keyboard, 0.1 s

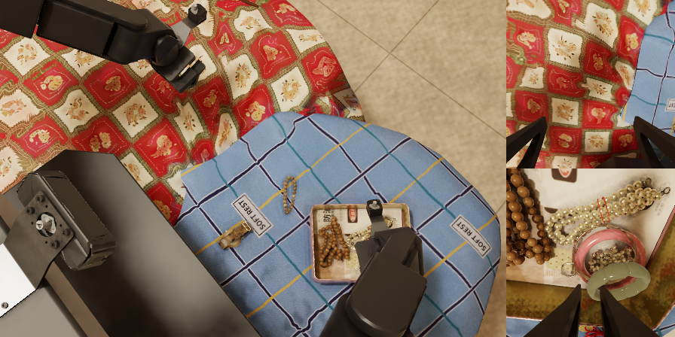R 246 1242 219, 0 100 -2, 99 0 16, 19. L -148 1077 568, 14 98 14, 73 -1 -69, 89. Camera 1285, 0 95 32, 100 0 0

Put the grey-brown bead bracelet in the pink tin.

R> a12 r17 w5 i1 j1 z2
